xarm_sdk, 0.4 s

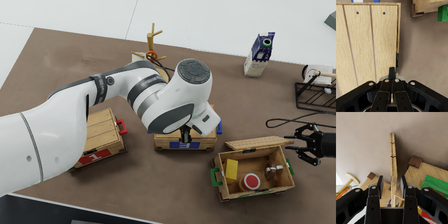R 487 -354 117, 23 61 -76, -84 -27 -47, 34. L 443 6 153, 1 1 -100, -98 -18 -1, 0. Camera 147 0 880, 44 9 -89, 19 -98 -1
right.set_servo_cartesian([487.0, -354.4, 117.3, -148.1, 26.7, -56.3])
right.set_gripper_position(328)
left.set_servo_cartesian([442.9, 5.7, 153.4, -179.5, 0.2, -79.5])
left.set_gripper_position(4)

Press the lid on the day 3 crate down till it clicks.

right.set_servo_cartesian([490.0, -349.1, 105.9, -147.6, 26.3, -56.4])
right.set_gripper_position(331)
left.set_servo_cartesian([499.3, 7.9, 147.1, -180.2, 0.2, -80.7])
left.set_gripper_position(3)
